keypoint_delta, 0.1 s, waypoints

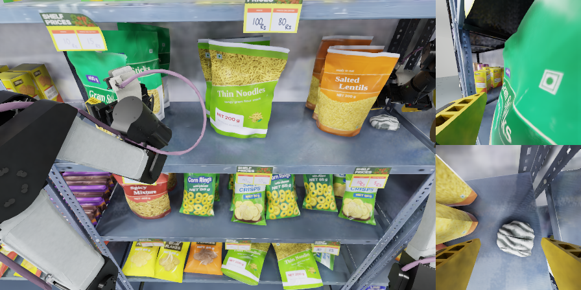R 552 359 649, 5 83 56, 99 2 -11, 94. L -257 232 494, -72 -22 65, 68 -5 73, 75. Camera 427, -1 62 79, 100 1 0

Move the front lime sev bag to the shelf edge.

R497483491502500505510496499 L500500501503500503497500496
